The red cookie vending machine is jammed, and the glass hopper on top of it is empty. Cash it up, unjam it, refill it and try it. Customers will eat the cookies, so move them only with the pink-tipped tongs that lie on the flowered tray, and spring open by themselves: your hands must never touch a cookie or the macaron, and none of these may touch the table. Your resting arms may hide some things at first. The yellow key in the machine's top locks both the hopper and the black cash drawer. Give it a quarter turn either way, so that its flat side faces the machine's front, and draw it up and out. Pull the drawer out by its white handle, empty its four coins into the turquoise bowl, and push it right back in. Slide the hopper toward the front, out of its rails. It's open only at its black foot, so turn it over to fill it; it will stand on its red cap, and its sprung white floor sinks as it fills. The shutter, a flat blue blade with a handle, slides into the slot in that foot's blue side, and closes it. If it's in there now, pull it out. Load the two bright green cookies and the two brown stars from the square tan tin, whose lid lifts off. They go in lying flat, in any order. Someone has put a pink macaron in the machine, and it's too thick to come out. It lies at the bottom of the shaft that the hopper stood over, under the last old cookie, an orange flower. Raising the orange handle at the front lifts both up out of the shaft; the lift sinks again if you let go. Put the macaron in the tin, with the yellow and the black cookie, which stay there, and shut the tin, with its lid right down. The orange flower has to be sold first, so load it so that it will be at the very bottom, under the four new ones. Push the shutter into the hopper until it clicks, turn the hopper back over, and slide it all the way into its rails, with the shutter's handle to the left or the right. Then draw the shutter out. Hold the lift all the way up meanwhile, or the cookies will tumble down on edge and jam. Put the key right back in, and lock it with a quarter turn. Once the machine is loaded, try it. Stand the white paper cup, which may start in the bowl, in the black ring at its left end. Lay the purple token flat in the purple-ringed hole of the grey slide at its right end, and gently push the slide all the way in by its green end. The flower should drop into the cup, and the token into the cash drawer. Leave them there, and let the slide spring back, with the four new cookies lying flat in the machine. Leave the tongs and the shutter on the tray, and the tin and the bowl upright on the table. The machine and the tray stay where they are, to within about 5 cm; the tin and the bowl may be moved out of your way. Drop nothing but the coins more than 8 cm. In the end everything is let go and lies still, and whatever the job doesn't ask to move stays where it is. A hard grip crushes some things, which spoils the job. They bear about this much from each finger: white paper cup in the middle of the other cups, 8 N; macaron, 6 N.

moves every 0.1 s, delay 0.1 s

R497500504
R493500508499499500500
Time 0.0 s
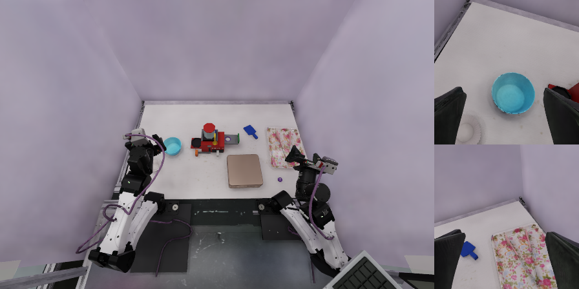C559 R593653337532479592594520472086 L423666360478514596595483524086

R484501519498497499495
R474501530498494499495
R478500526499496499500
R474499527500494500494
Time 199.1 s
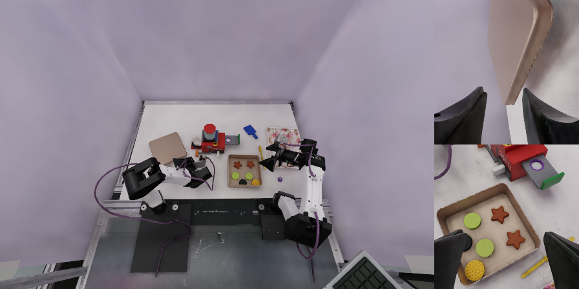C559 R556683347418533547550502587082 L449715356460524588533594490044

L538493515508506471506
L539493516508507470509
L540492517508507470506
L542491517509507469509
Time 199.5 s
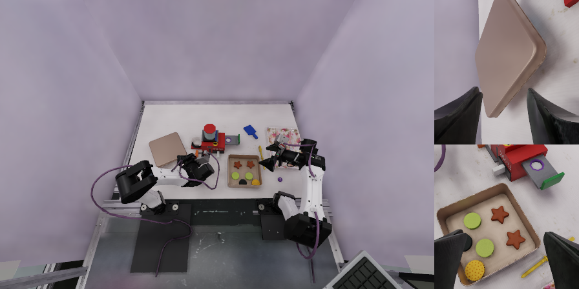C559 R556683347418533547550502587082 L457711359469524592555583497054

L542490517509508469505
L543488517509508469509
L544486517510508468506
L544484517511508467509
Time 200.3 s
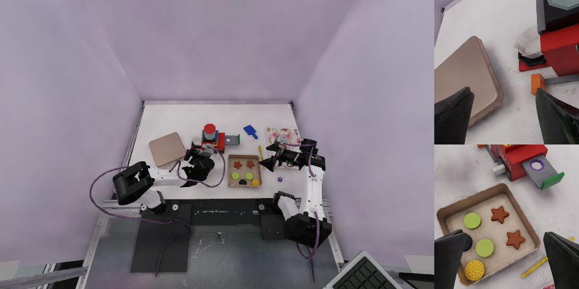C559 R556683347418533547550502587082 L474702366487516598589545505073

L542487515511509469506
L535490513509508475500
L532489511508508477505
L529489510507507480505
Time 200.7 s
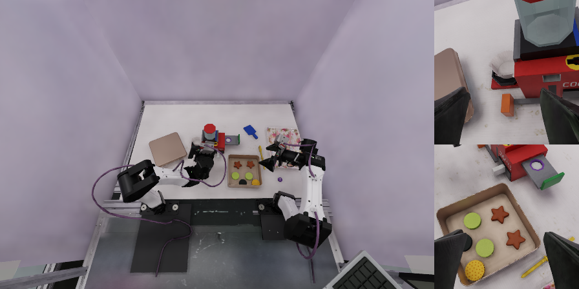C559 R556683347418533547550502587082 L481699369493510599597524505080

L527490510506507482500
L525492509506507484500
L524493508505507485500
L523494508505507486500
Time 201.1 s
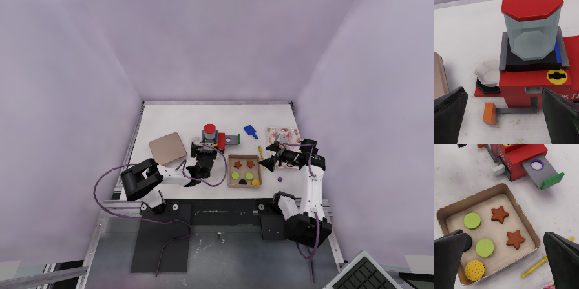C559 R556683347418533547550502587082 L484697370495506600599512504083

L522494508505506487500
L520495507504506489500
L518496507504506491500
L516496505503506493500
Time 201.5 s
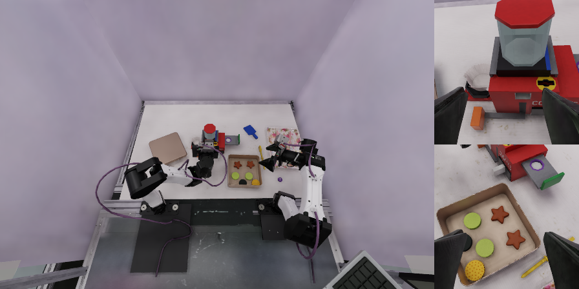C559 R556683347418533547550502587082 L486697371496504600600505504083

L514497505502506494500
L513497504502505495500
L513497504502505496500
L512498504502505496500
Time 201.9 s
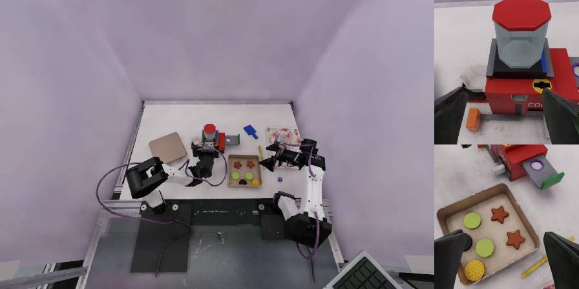C559 R556683347418533547550502587082 L487696371497503600600503503083

L510498503501505497500
L507499502501504498500
L503498501
L501499501
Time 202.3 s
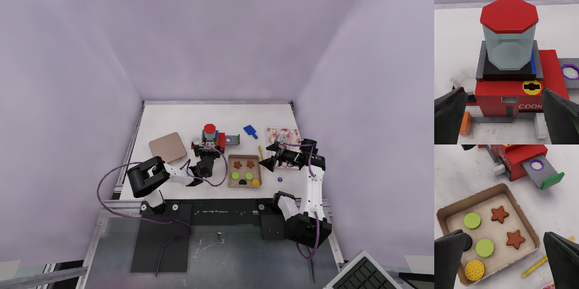C559 R556683347418533547550502587082 L490696372502502600600500498083

hold
L499501500
L498502500
L498502500
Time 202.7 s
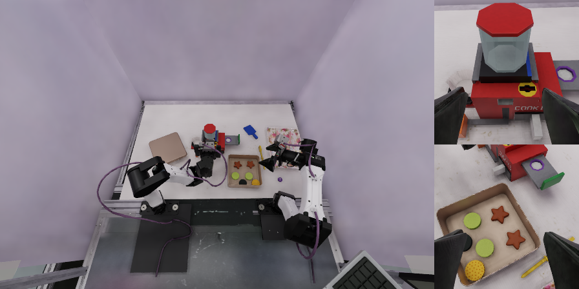C559 R556683347418533547550502587082 L491696372503502600600499498083

L498502500
L498502500
L498502500
L498501500
L498501500
L500501505
L501502510
L502501518
L504500524500501501500
L505499526
L506499527
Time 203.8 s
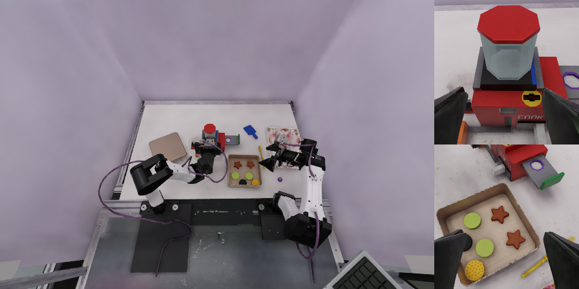C559 R556683347418533547550502587082 L490697378500502600600500500083

L507498526500503500500
L507498526500503500500
L507497517500503500500
L505501515
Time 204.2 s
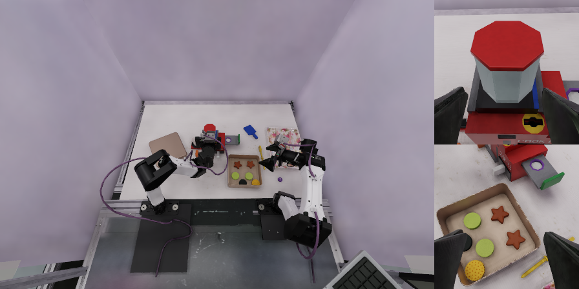C559 R556683347418533547550502587082 L491696386500502600600499500083

L505504513
L504503513
L503503513
L503501510
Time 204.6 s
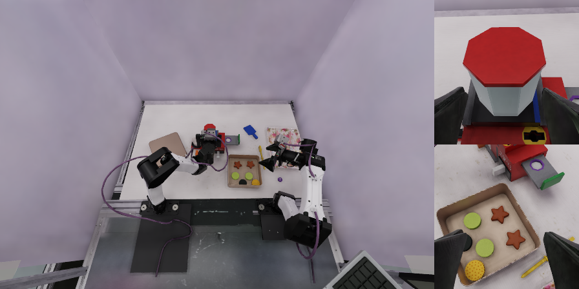C559 R556683347418533547550502587082 L491698390501503600600500499083

L503501510
L503500510
L503498508
L503497508
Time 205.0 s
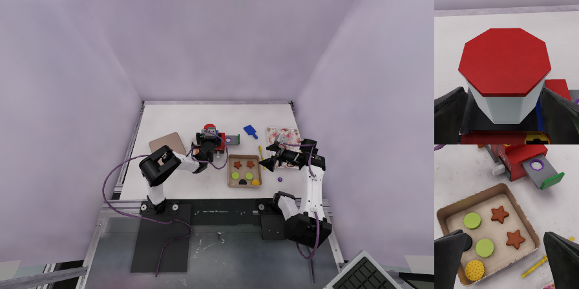C559 R556683347418533547550502587082 L491699392501504600600501499083

L503498508
L503498507501501499500
L502497505
L502496503
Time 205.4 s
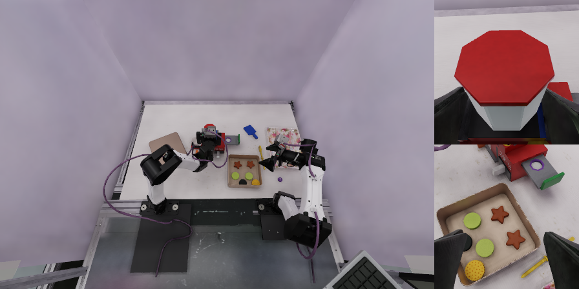C559 R556683347418533547550502587082 L491700394501504600600501499083

L503495502
L503495502502500498482
L502495502502500498482
L502495502502500499486
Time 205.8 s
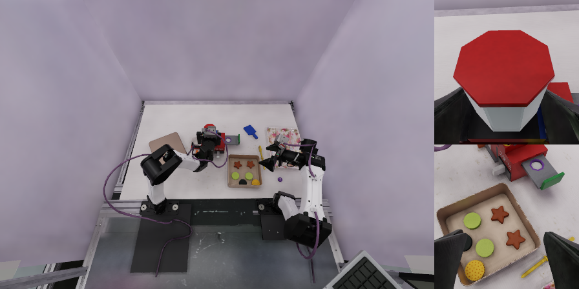C559 R556683347418533547550502587082 L491700394501504600600501499066

L501495502
L501496501
L501497501
hold
